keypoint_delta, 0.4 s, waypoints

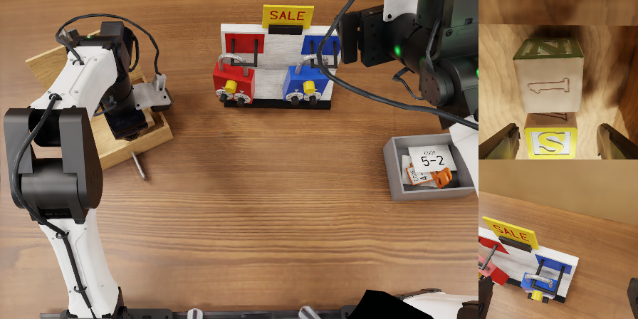R 181 552 410, -23 60 76, 96 0 29, 90. L -240 873 380, -8 99 -6, 46 -2 -89, 50. Camera 910, -1 94 33, 100 1 0

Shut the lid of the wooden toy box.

R500500500496500499504500501 L497342423525510562472485528
